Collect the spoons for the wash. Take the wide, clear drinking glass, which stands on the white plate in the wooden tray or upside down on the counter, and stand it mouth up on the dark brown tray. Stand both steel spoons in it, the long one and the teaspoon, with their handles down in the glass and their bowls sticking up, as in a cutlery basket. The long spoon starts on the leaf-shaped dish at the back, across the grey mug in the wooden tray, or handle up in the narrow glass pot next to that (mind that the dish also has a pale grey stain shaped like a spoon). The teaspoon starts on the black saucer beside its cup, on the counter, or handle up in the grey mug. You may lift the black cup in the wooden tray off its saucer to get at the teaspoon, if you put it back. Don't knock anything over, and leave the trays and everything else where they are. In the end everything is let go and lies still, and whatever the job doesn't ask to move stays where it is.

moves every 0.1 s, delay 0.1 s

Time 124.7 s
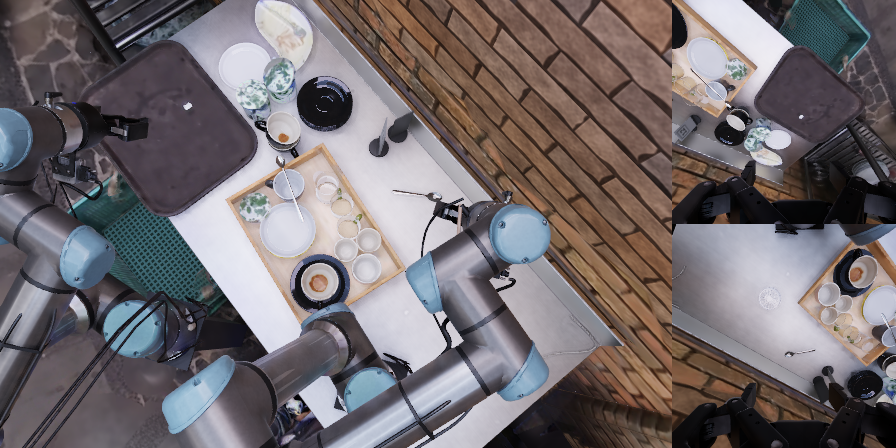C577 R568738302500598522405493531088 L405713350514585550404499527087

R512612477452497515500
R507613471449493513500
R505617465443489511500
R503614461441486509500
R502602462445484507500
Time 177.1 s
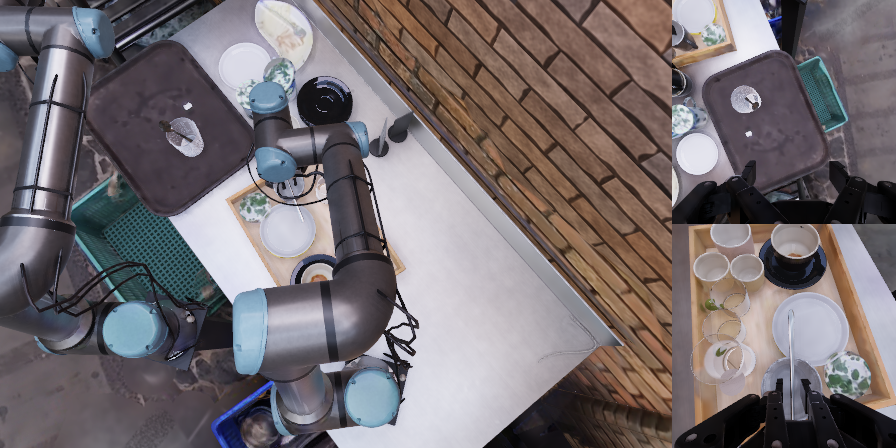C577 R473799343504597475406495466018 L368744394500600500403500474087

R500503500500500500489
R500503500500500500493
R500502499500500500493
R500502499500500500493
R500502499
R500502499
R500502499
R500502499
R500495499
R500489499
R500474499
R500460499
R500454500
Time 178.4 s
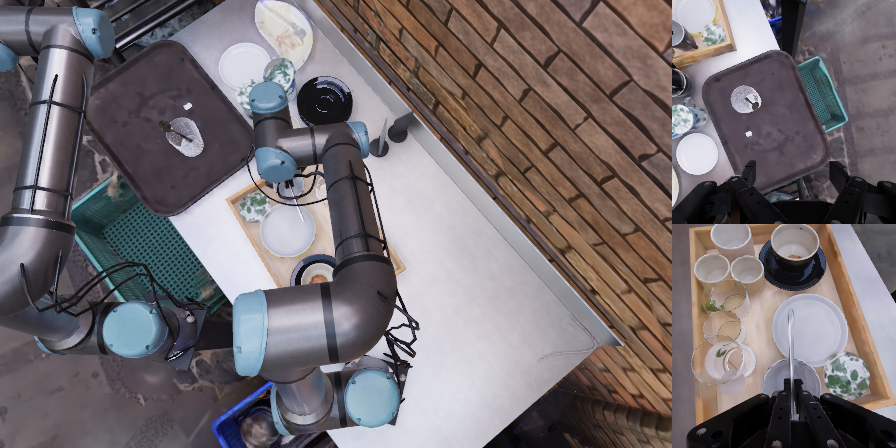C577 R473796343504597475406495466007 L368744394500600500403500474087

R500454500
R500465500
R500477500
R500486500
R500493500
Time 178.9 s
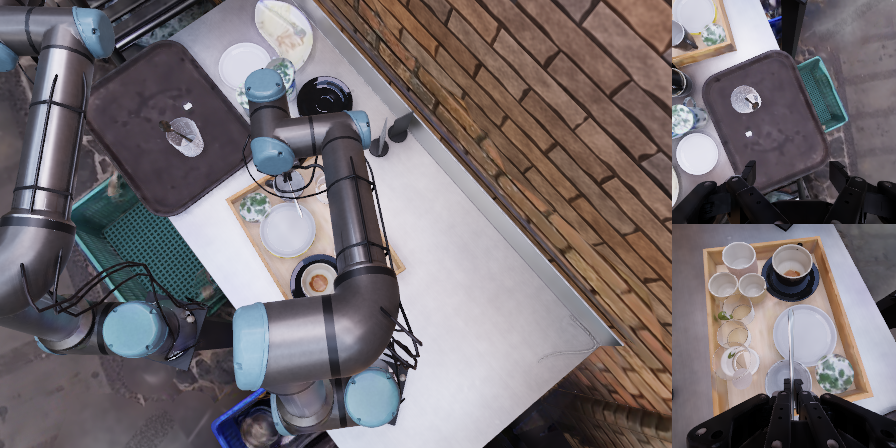C577 R473786343504597475406495466007 L368744394500600500403500474087

R500496500
R500497500
hold
hold
hold
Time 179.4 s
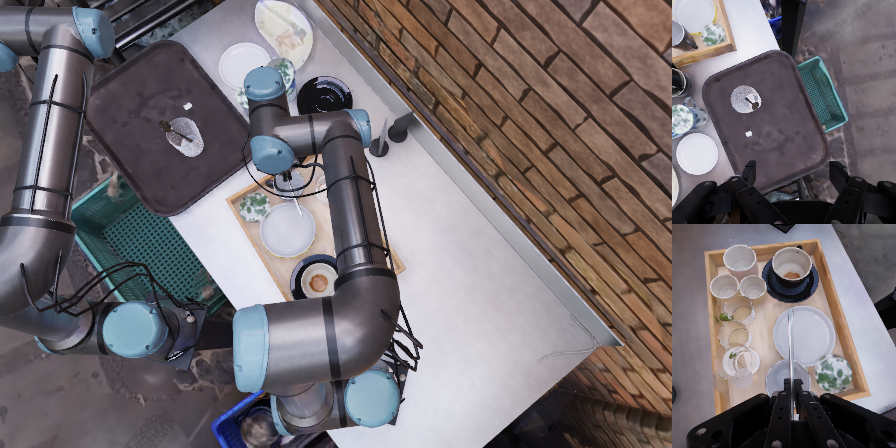C577 R474785343504597475406495466007 L368744394500600500403500474087

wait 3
R497502501500499502493
R487503506500497506493
R472505512502492513493
R455507521504487520493
R436507529507482528493
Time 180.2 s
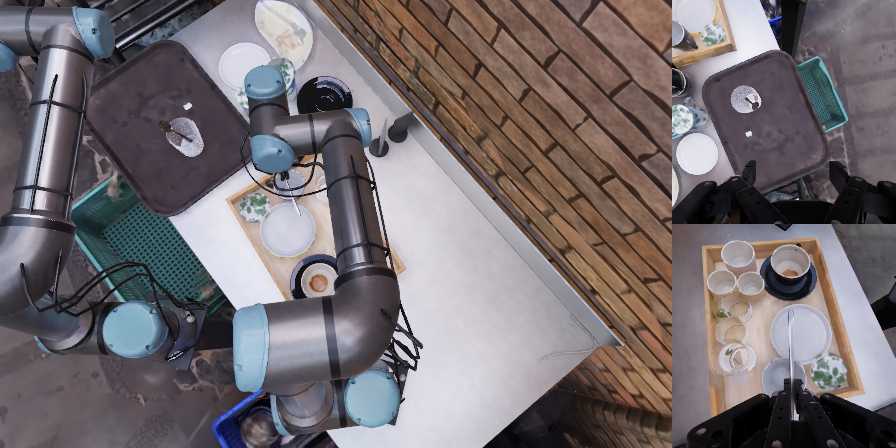C577 R470785344499597476408489462007 L368744394500600500403500474087

R420505536511476535493
R405499542515472541493
R396492546519467546493
R390482547524464549493
R388472547528463551493
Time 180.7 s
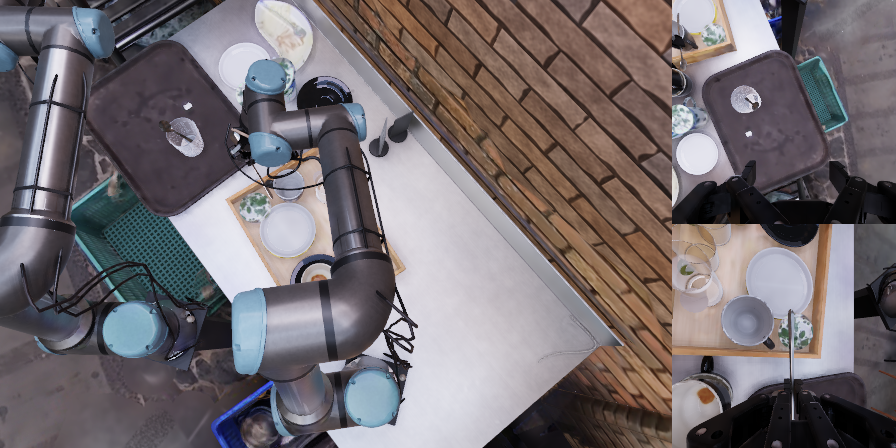C577 R444785357466593484432464436007 L368744394500600500403500474087

R390463544533462551493
R397455539536463550493
R406449532538465548493
R418446525538468545493
R430446519536472541493
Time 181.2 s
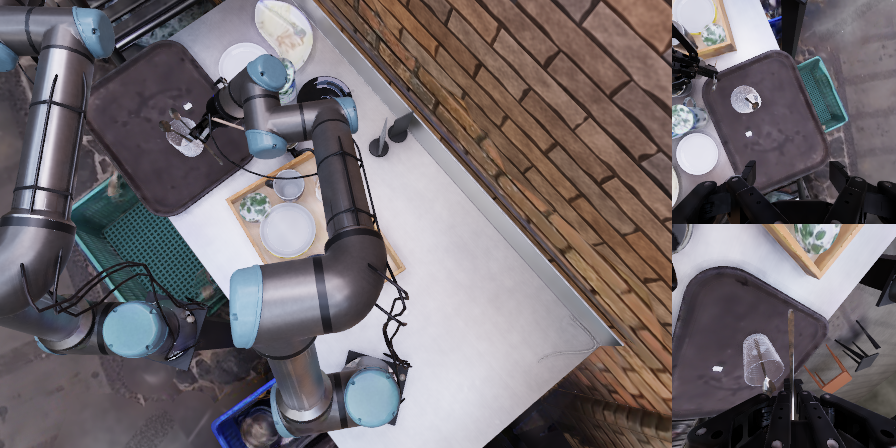C577 R415774369430571492477468408007 L368744394500600500403500474087

R444450513533477536493
R457458508527482529493
R470469505520487522493
R481480502513492514493
R489489501508495508493
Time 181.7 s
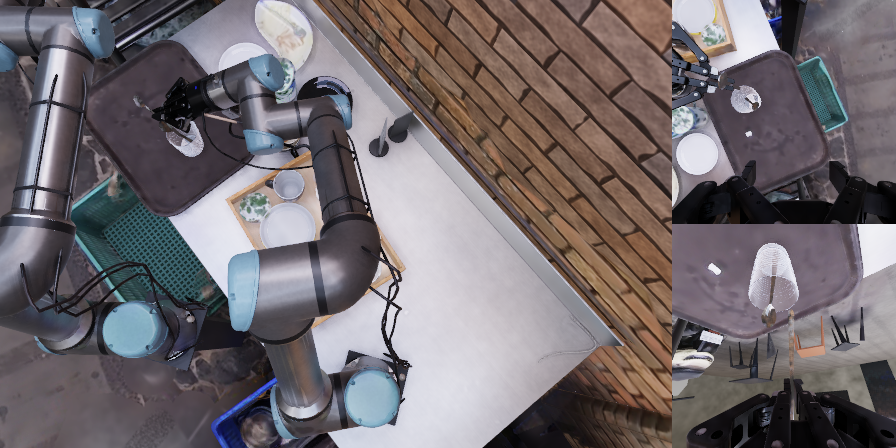C577 R399760373411545493506496400007 L368744394500600500403500474087

R494495500504497504493
R496499500502499502493
R498501500
R498502500
R499502500
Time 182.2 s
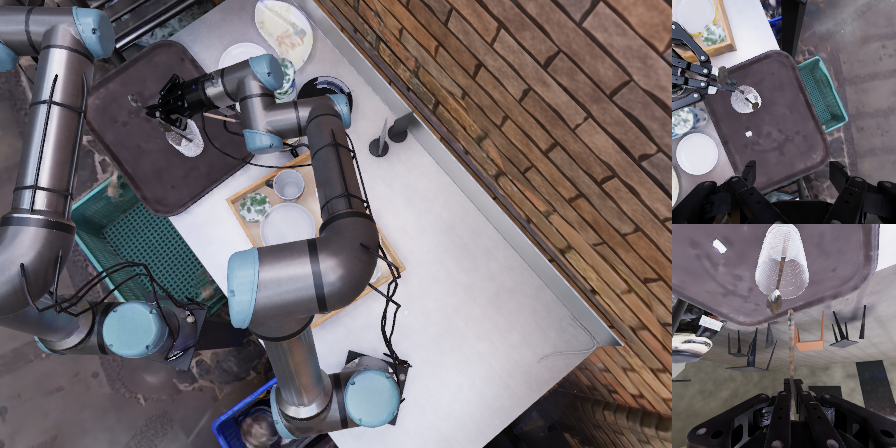C577 R397758373409541493509502400007 L368744394500600500403500474087

R499502499
R500502499
hold
hold
hold
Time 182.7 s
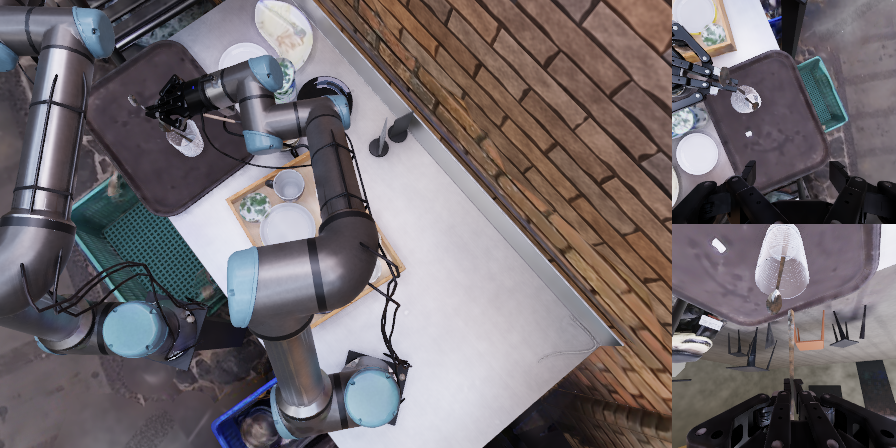C577 R397758373409541492509502400007 L368744394500600500403500474087

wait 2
R500502501500503499493
R500505502500506499493
R500510504500512498493
R499514504499517498493
R499518505499520498493
R499520505499523498493
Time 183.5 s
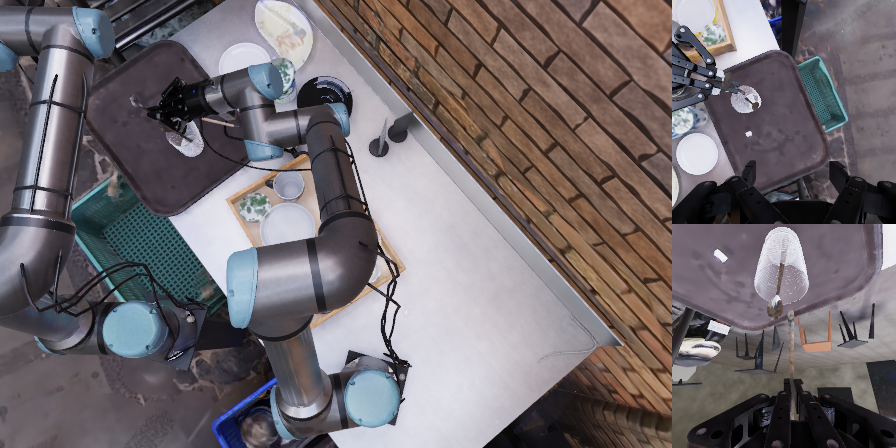C577 R397761374410543502499501400007 L368744394500600500403500474087

R499522505499523498493
R500522505499522498493
R500522503499517499493
R501522502499512499493
R501522501500507500493
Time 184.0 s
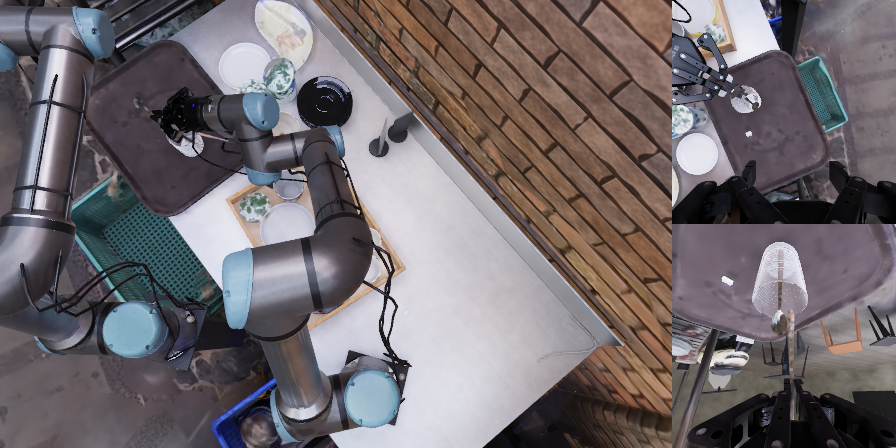C577 R397767375413545519479500402007 L368744394500600500403500474087

R502523500500504500493
R502523500
R502523500
R502523500
R502523500
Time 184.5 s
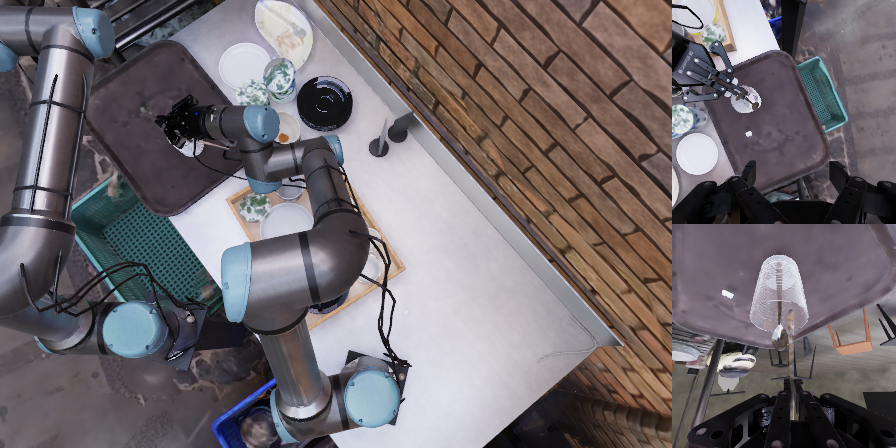C577 R398774375414545523474500403007 L368744394500600500403500474087

R502524500
R503524500
R503524500
R503524500
R503523500
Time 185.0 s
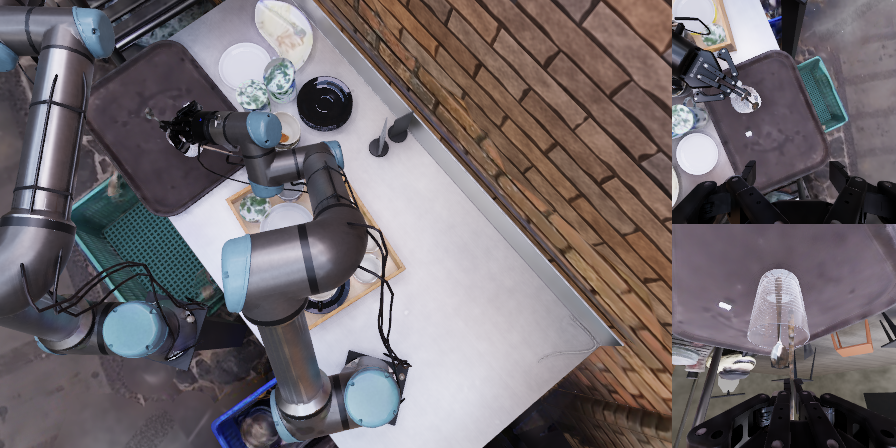C577 R398782375414545523474500403007 L368744394500600500403500474087

R502523500
R502520500
R502518500
R502512500500500500514
R501508500500500500509
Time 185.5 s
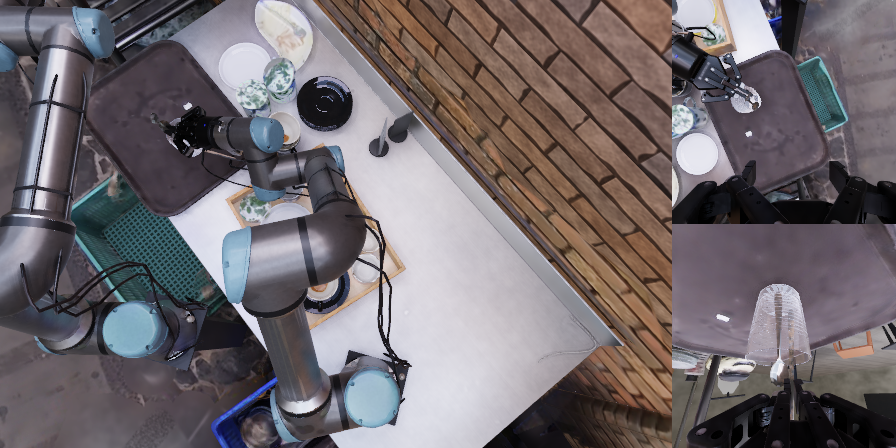C577 R399788375414545523474500403007 L368744394500600500403500474087

R501504500500500500509
R500502500500500500509
hold
hold
hold
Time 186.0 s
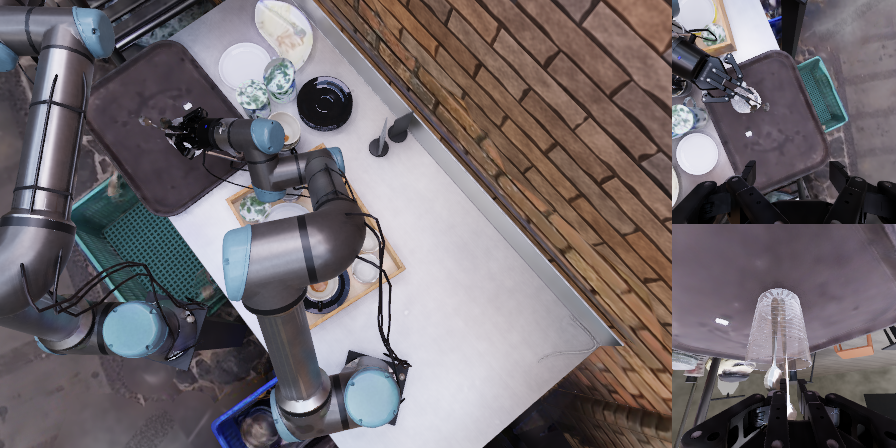C577 R399789375414545523474500403016 L368744394500600500403500474087

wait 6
R506494499
R513489498
R523476495
R531464492
R528446492500500500540
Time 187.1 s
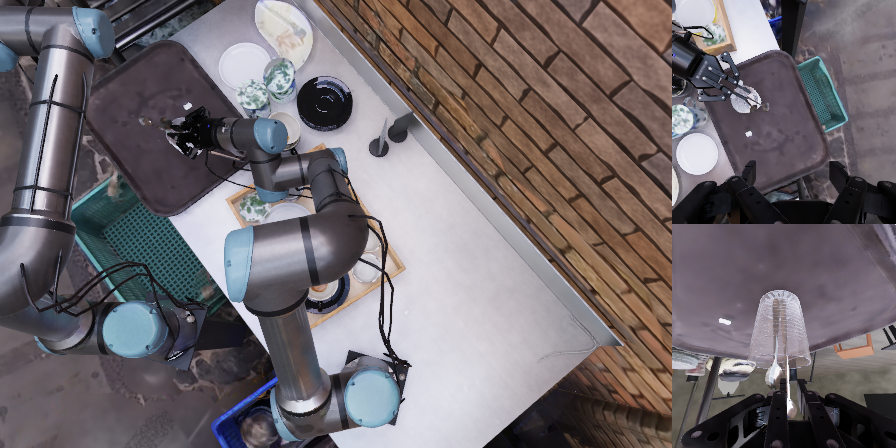C577 R402786374414545523474500403016 L368744394500600500403500474087

R523432493500500500540
R515431495500500500540
R509435497500500500540
R504452498500500500540
R502468499500500500540
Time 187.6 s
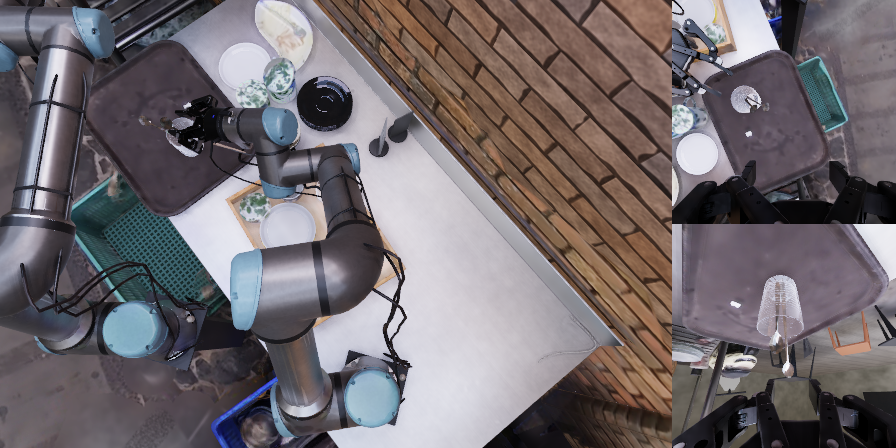C577 R408770373414545523474500403051 L368744394500600500403500474087

R501481500500500500532
R501489500500500500532
R500494500500500500520
R500496500500500500505
R500497500
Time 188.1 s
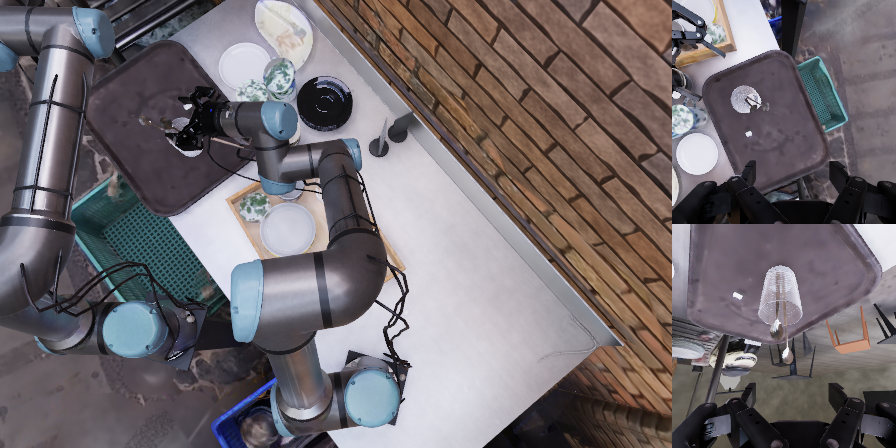C577 R408764373414545523474500403088 L368744394500600500403500474087

hold
hold
hold
hold
hold
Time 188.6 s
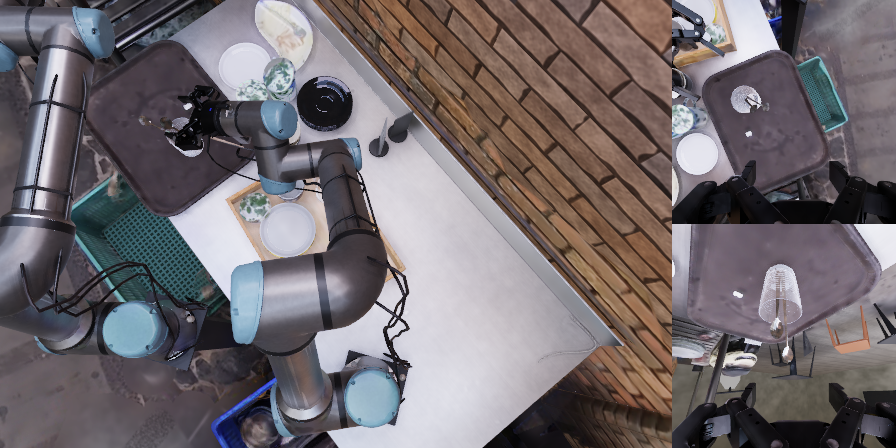C577 R408763373414545523474500403088 L368744394500600500403500474087

hold
hold
hold
hold
hold
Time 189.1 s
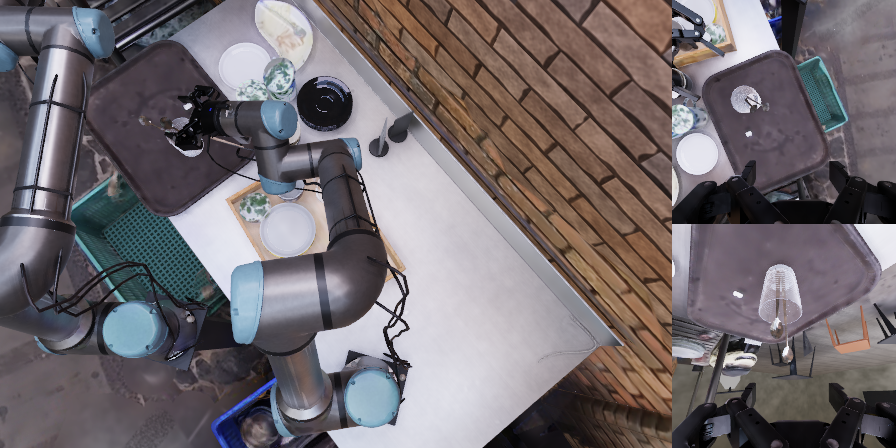C577 R408763373414545523474500403088 L368744394500600500403500474087

hold
hold
hold
hold
hold
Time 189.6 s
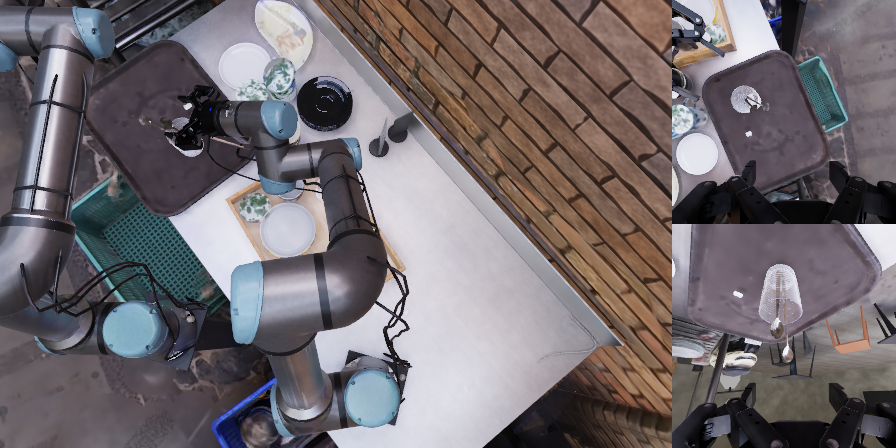C577 R408763373414545523474500403088 L368744394500600500403500474087

done
